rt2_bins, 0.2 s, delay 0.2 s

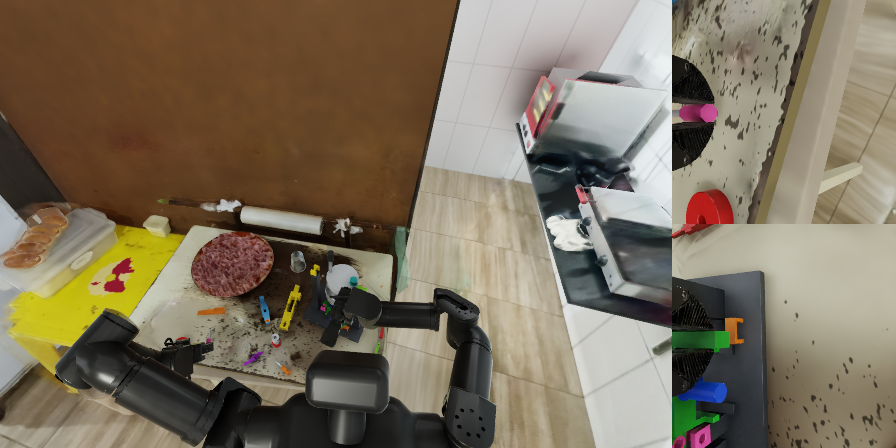R 434 -4 84, 25 -5 -97, 39 92 5, 14. L 322 490 59, 51 2 -86, -16 98 -8, 15. Camera -121 26 1207, 68 1 -73, 4 -100 2

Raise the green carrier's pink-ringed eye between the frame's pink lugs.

0 128 128 128 128 128 128 255 148 75 134 107 124 114 255
